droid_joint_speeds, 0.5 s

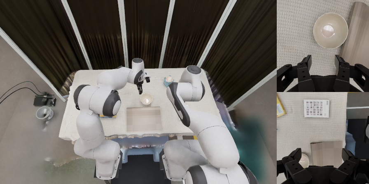R joints 1 -42 0 -153 0 113 46, 333 -247 325, 2 1 -100, -100 0 -2, 85. L joints -8 16 -16 -120 -1 130 8, 505 20 156, -12 -4 -99, -96 -25 13, 49. Camera -141 14 1206, 51 1 -86, 2 -100 0

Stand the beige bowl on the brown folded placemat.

[0.00, 0.00, 0.00, 0.00, 0.00, 0.00, 0.00, 0.00, -0.09, 0.30, 0.02, 0.33, 0.05, -0.06, -0.17, 0.51]
